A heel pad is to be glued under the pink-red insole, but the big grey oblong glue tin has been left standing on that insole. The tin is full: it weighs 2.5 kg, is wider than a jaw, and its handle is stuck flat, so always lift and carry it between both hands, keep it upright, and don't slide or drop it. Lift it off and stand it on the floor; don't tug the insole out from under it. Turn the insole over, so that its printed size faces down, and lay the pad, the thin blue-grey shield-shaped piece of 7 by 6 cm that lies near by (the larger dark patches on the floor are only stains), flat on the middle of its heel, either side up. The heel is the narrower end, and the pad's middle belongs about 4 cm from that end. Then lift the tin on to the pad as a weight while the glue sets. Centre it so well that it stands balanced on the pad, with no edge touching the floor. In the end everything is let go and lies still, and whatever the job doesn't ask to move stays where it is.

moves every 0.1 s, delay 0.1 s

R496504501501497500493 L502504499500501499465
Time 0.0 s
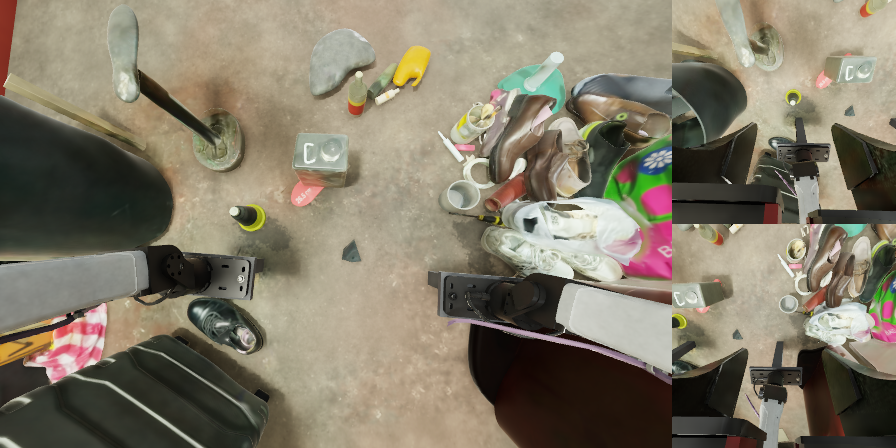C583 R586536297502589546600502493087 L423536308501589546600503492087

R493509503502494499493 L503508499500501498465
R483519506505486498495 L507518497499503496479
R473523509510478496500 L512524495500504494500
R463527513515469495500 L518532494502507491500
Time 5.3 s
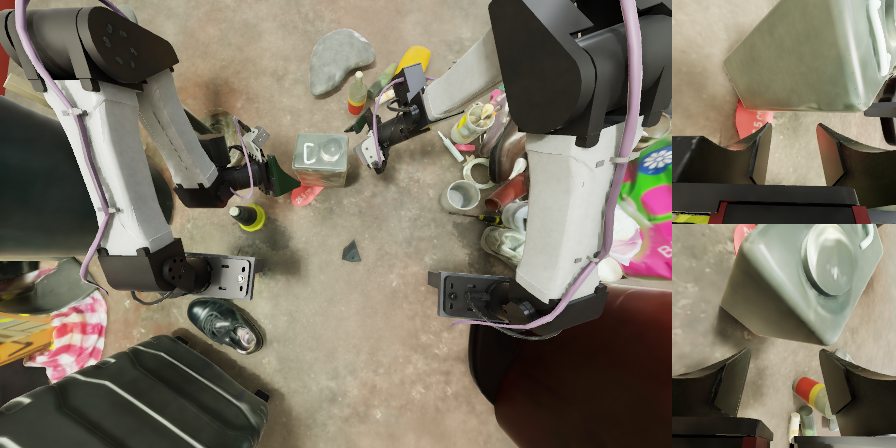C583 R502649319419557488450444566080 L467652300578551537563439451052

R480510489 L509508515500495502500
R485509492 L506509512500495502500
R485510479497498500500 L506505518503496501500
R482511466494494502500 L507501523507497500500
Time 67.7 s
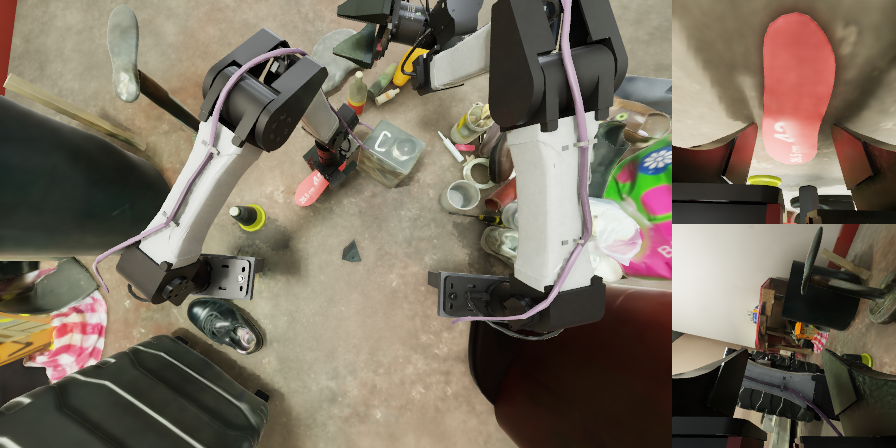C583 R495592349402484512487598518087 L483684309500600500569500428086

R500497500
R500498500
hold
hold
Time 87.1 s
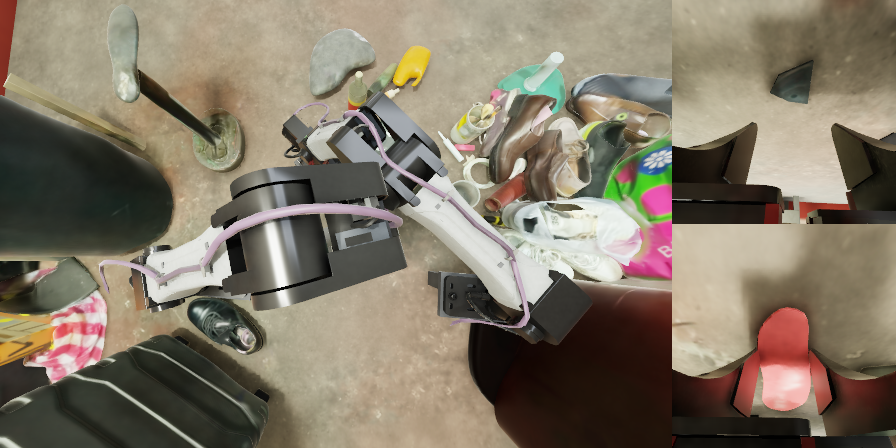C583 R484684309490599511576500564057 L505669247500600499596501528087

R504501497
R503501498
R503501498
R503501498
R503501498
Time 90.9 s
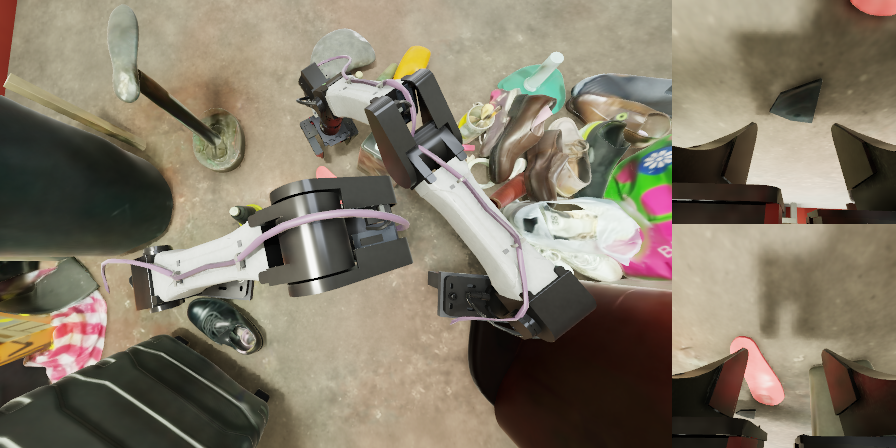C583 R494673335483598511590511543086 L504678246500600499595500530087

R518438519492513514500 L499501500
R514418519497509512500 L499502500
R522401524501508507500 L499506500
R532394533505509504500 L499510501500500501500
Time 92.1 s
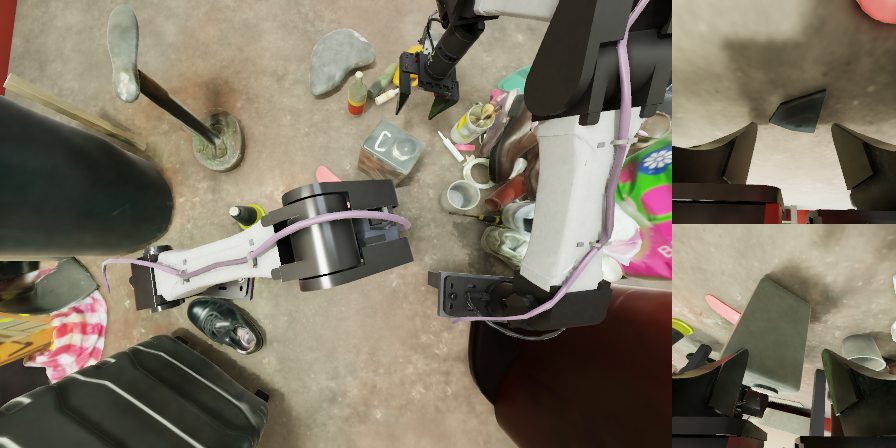C583 R549642335474596490596524488086 L504682246499600499595501530087

R507482472481527530500 L499506501
R494488476482527533500 L499506501
R483495478483528536500 L499505501
R478504478482528538500 L499503500
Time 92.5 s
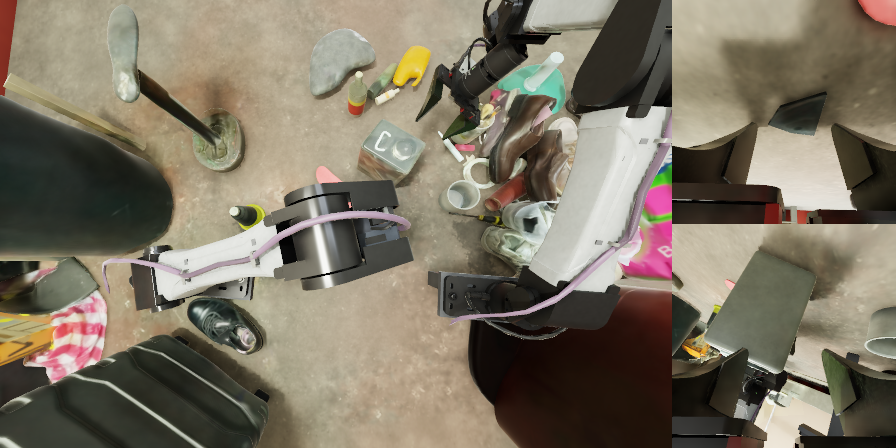C583 R554642326447583485580543458086 L504683246499600499595501530087

R477507480484527537500
R479504488488526536500
R482494498493521529500
R487488507497516523500
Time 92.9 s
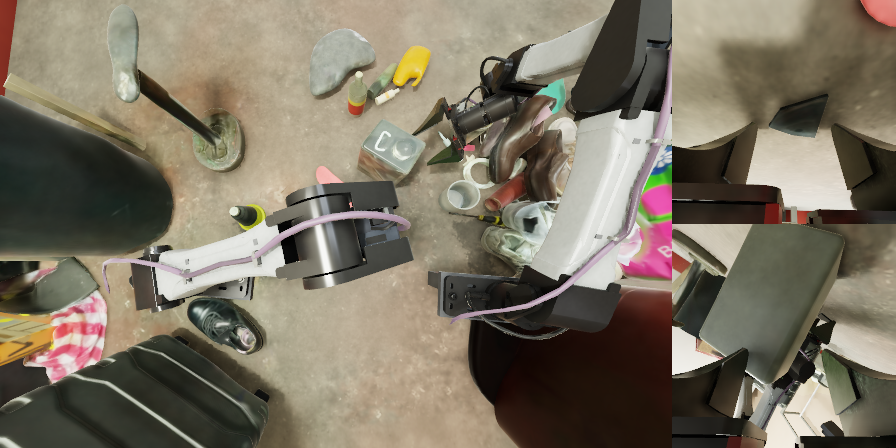C583 R549650316421560488551553432087 L504684246499600499595501530087

R491484511500511515500
R493483511500507511500
R496484509500506508500
R498485508500505506500
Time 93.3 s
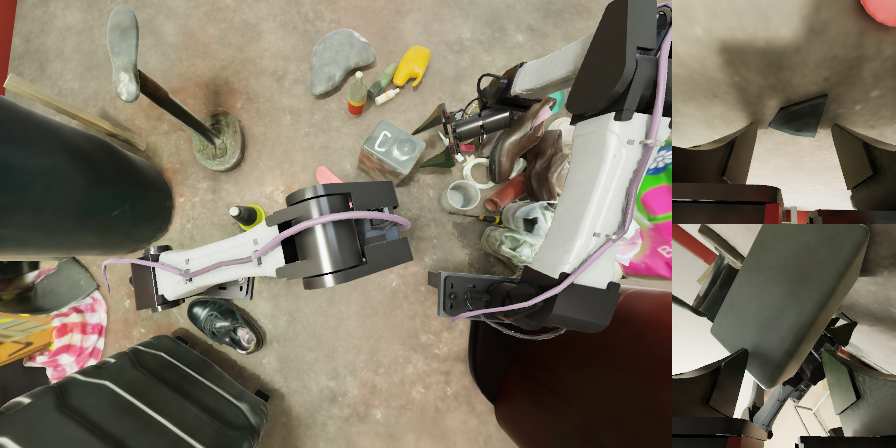C583 R547650317416553493542557430087 L504684246499600499595501530087

R498486507499504505500
R499486507499504505500
R499487507499503504500
R500489506500502503500
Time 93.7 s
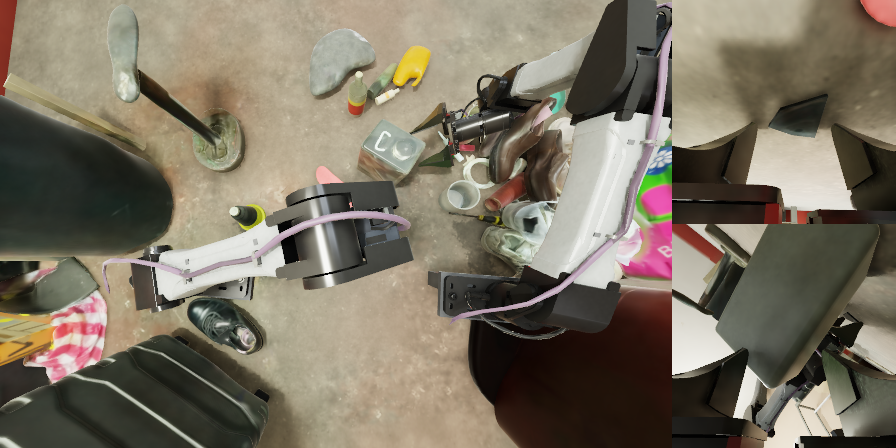C583 R546649317414551494539558429087 L504684246499600499595501530087

R500491504
R501492503
R501494503
R501494503
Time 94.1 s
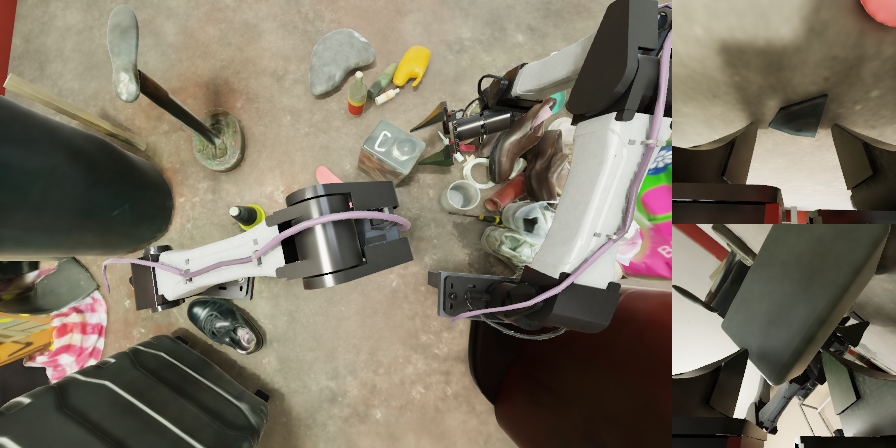C583 R546648317413549496536559428087 L504684246499600499595501530087

R501495503
R501496503
R501496503
R501497504
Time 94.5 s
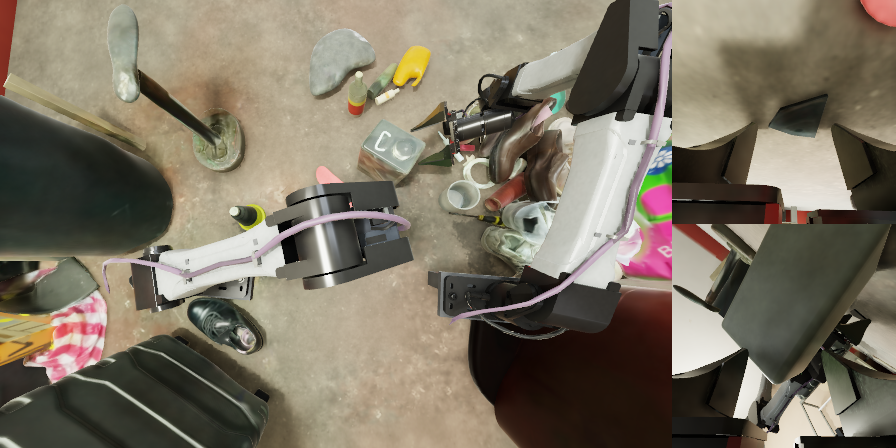C583 R546647317413548495536558427087 L504684246499600499595501530087

R501497504
R501497503
R501498501
hold
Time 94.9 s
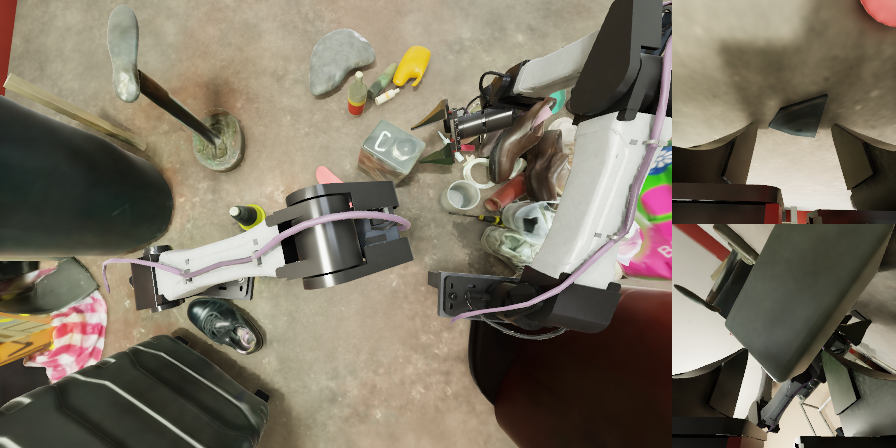C583 R546646319413549496537559428087 L504684246499600499595501530087

R500502499
R500503498
R500502498
R500502498
R500502498
R500502498 L500500500499499500460
R500502498 L500501500499499500460
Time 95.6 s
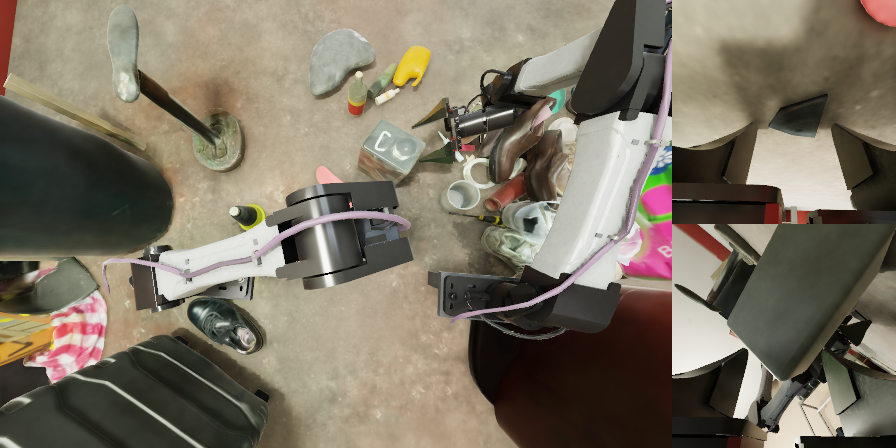C583 R546646319413549496537559428087 L504684246499600499595501530079

R500502498 L500501500500500500460
R500502498 L500501500500500500460
R500502498 L500501500500500500460
R500502498 L500501500500500500460
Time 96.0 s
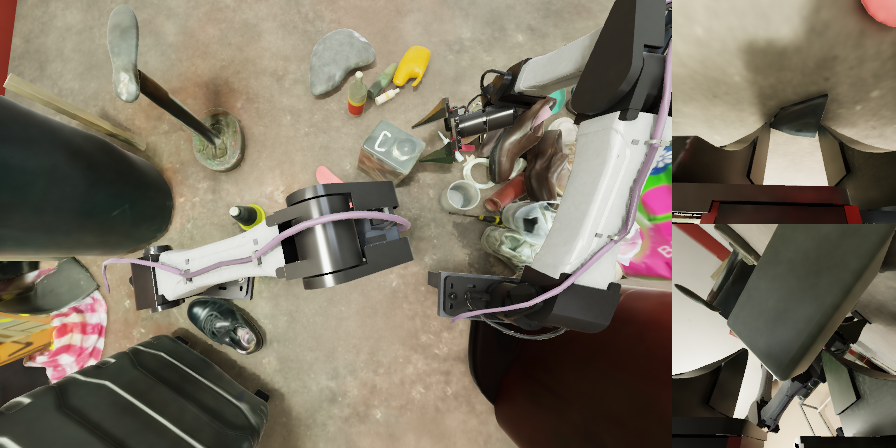C583 R546646319413549496537559428087 L504684246499600499595501530055

R500502498
R500502498
R500502498
R500502498
R500502498
R500502498
R500502498
R500502499
R500502499
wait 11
L500496501
L500492501
L498483506500499500490
L496474512500498500490
L493466528500495500490
L491460542500493499490
L488463557500491499490
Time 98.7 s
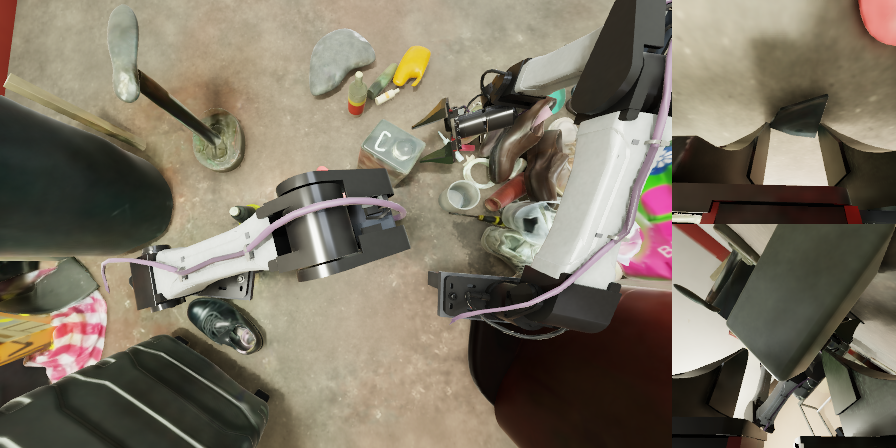C583 R546646319413549496537559428087 L501679252498600499593502536055

L482469564500491499490
L476477567500491500490
L472482566499492501490
L474484566499493501490
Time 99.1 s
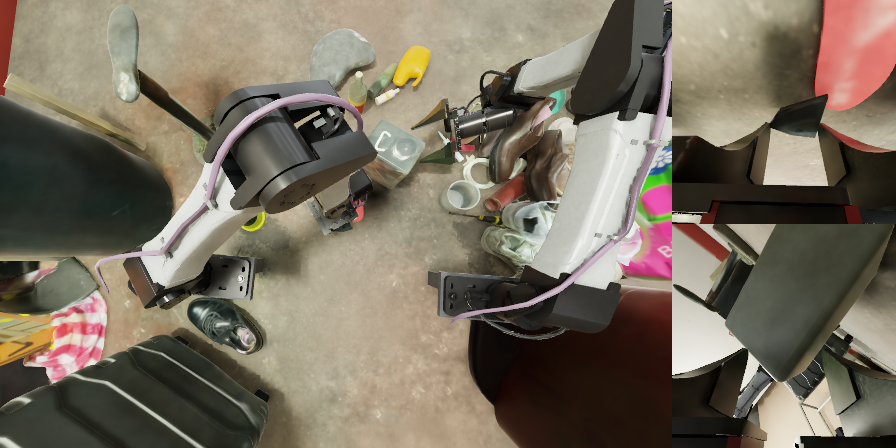C583 R546646318413549496537559428087 L495675272499600499587501550055

L480485570500493499490
L483490566501494499490
L480496558499495500490
L481504541498498502490
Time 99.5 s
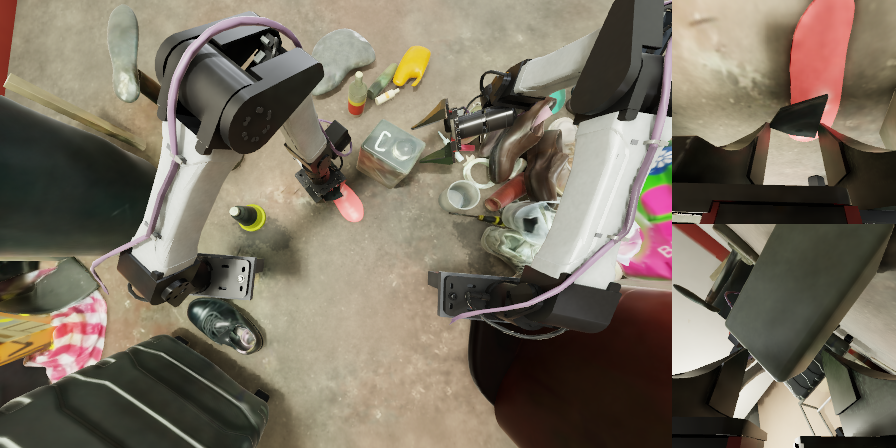C583 R546646318413549496537559428087 L488673297502600502579498562055

L481511527496500503490
L483510511495501504490
L488506506495502503490
L492500502497502502490
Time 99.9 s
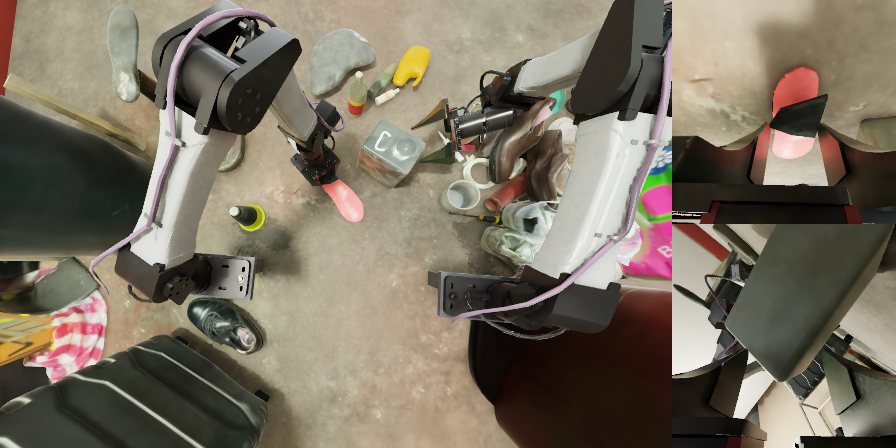C583 R546646318413549496537559428087 L484678308501600501576499565055

L494497501498502501490
L495496498498502501490
L495496498498501501490
L495496498
